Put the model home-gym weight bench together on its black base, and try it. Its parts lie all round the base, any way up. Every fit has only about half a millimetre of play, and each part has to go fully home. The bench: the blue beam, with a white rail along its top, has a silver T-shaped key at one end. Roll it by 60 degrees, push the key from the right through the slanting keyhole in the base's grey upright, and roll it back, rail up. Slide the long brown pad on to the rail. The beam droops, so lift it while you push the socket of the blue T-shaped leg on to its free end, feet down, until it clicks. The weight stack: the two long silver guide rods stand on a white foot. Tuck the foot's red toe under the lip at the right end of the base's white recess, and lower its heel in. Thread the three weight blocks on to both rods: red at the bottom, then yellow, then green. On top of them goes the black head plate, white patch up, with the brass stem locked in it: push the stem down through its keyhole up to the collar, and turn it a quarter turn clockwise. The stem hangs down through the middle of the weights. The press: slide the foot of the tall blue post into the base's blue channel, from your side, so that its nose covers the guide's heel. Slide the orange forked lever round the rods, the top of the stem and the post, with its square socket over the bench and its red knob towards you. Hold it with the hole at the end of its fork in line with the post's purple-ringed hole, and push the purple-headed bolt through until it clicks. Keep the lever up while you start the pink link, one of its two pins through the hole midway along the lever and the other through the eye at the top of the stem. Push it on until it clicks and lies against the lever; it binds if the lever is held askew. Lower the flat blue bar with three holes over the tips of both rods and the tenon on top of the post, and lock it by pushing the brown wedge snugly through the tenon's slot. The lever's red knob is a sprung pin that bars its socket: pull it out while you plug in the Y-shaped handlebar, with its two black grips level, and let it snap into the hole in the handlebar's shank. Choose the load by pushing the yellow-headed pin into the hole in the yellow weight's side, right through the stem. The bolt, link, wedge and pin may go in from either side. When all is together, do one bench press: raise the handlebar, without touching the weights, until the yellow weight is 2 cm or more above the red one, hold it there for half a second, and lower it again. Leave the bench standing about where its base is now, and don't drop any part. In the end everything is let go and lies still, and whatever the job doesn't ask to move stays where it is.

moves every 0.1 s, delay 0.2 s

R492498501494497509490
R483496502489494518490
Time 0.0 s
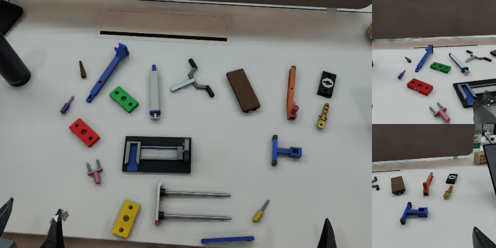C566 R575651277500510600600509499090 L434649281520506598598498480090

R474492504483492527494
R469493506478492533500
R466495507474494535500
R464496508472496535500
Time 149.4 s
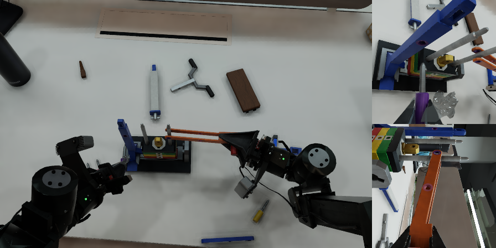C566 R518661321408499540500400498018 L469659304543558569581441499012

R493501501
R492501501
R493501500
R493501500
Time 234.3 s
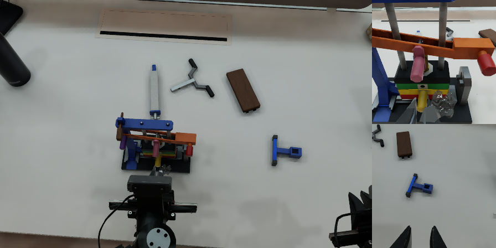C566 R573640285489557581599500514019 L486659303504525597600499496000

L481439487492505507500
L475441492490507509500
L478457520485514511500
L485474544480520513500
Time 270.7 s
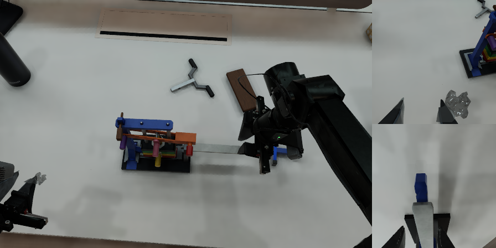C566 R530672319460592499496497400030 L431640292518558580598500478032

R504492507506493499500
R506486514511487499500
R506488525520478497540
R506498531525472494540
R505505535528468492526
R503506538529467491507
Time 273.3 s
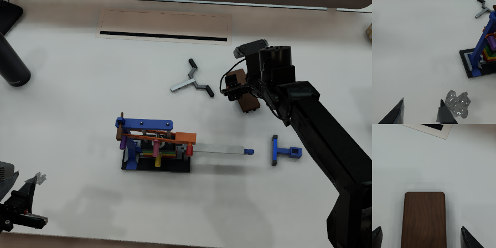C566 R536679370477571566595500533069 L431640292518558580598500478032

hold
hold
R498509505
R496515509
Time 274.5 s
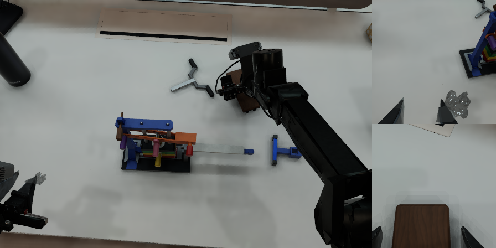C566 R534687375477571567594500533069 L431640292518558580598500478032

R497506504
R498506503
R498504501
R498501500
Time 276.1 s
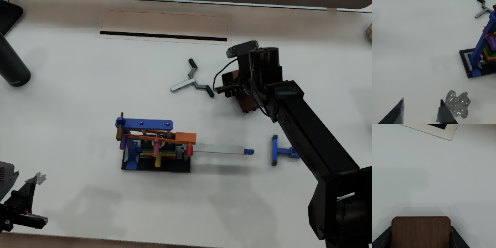C566 R533689377477571567595500533050 L431640292518558580598500478032

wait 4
R502488498499498499490
R504476496499496498490
R512469481496487494490
R519464467494478491490
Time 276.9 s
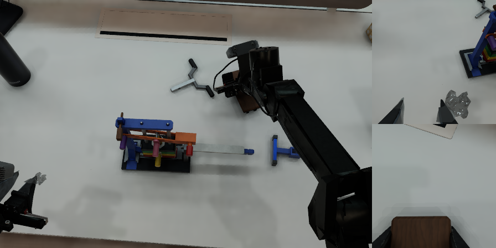C566 R534688376477573565594500534050 L431640292518558580598500478032

R526472452493469490490
R528487441491464491490
R523499433491461495490
R519500430493460499490
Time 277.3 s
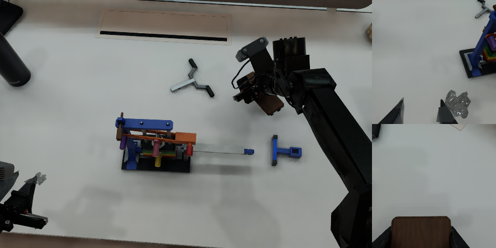C566 R543678360467581547578496562050 L431640292518558580598500478032

R513499431497458505490
R510500433500458510490
R504500438504461516490
R499497442506464520490
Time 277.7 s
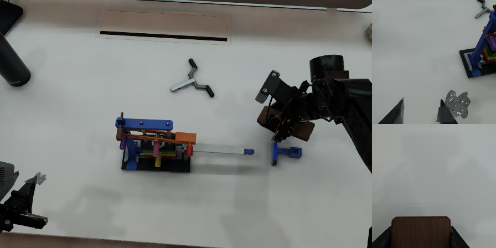C566 R549679335447582519540504592050 L431640292518558580598500478032

R487492459507474518490
R477489473507483514490
R480489487505491509490
R489491495502496505490
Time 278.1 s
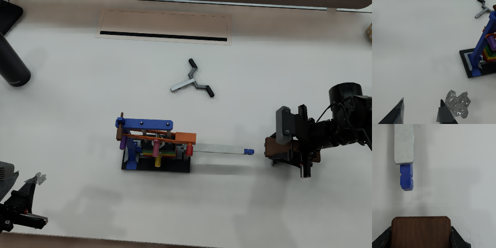C566 R547680319429570503507502600050 L431640292518558580598500478032

R496494498500499503490
R498494498
R498495497
R498495497
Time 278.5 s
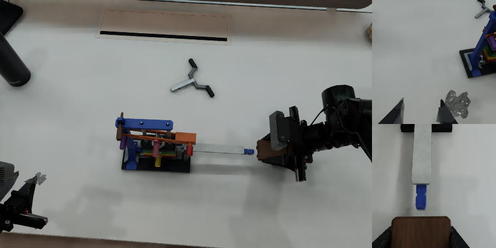C566 R545678319427569503504500600050 L431640292518558580598500478032

R498495498
R499497498
R500498499
hold
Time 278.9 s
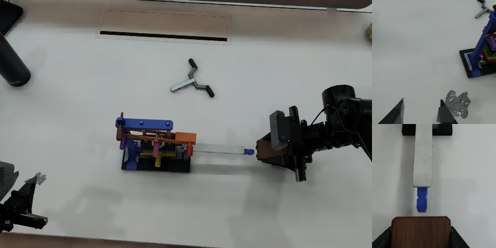C566 R544678319426567502504500600050 L431640292518558580598500478032

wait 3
R497500500
R494500500500501499490
R493500500
R491500501
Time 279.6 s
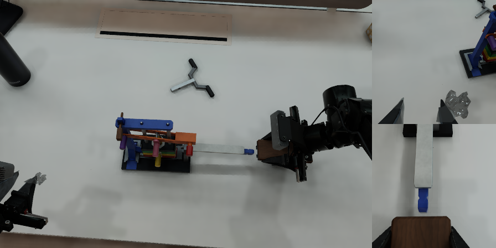C566 R544677318426567502504501600050 L431640292518558580598500478032

R495501501
R495501501
R494501501
R494502501
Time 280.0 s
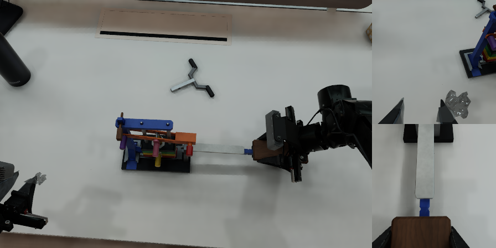C566 R541677318426567503504501600050 L431640292518558580598500478032

R494502501
R494502501
R496501502
R496502502
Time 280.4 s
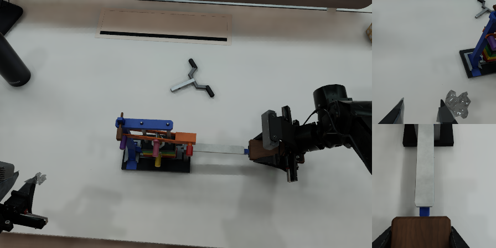C566 R539677318426567503504501600050 L431640292518558580598500478032

R496502502
R497502501
R499502501
R501502501
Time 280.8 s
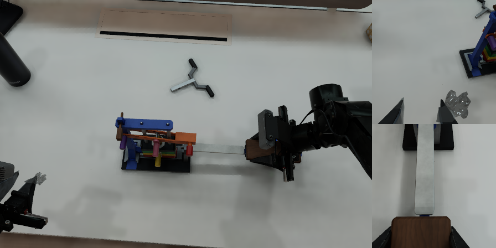C566 R537676318425567502504501600050 L431640292518558580598500478032

R501502501
R501502501
R501502501
R501502501
hold
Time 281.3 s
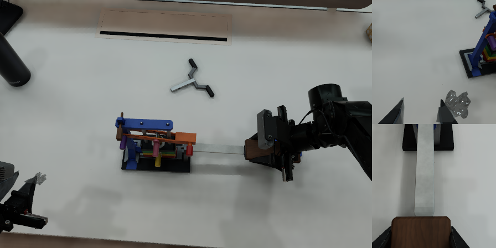C566 R537677318426567503504501600050 L431640292518558580598500478032

hold
hold
hold
hold
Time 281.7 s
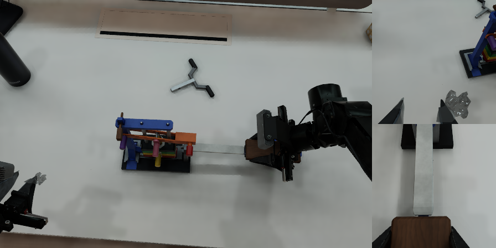C566 R537677319426568503505501600050 L431640292518558580598500478032

R500500501
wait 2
R498500501
R495500501
R493500500501500501490
R492500500
R494499500
R495499500
hold
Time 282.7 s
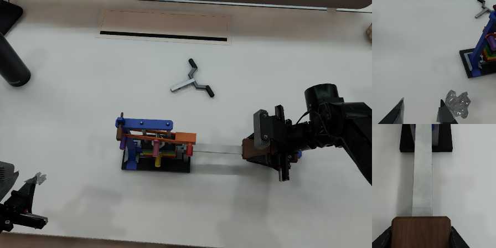C566 R535677319426567504505500600050 L431640292518558580598500478032

hold
hold
R489499500
R478499500
R471498501
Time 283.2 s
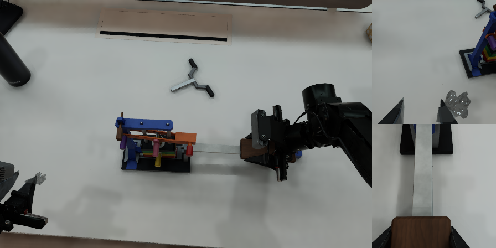C566 R534677319426567504505500600050 L431640292518558580598500478032

R472498501501500500490
R474499501
R473499501
R473498501
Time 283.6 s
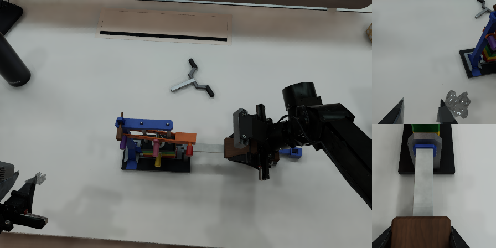C566 R523676319426567504504499600050 L431640292518558580598500478032

R474498501
R481499501
R484500501
R486500501
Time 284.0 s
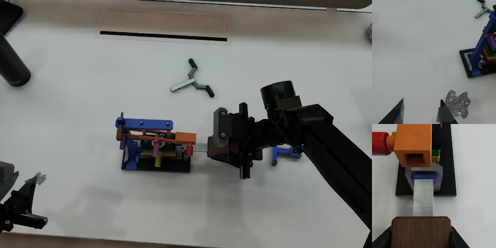C566 R514675319427568504504498600050 L431640292518558580598500478032

R486499501
R487499501
R489500501
R490500501
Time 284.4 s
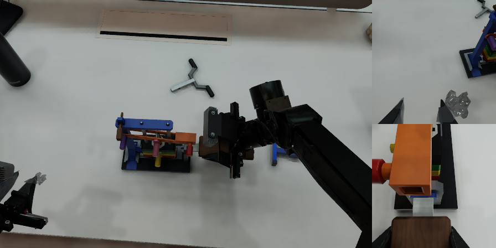C566 R510675320427568504505499600050 L431640292518558580598500478032

R490499501
R490499501
R492500501
R495500501
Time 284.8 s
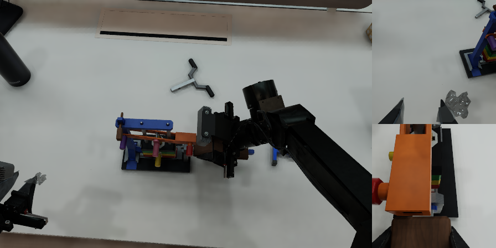C566 R507675320427568504505499600050 L431640292518558580598500478032

R497500501
R497500501
R497500501
R498500501
hold
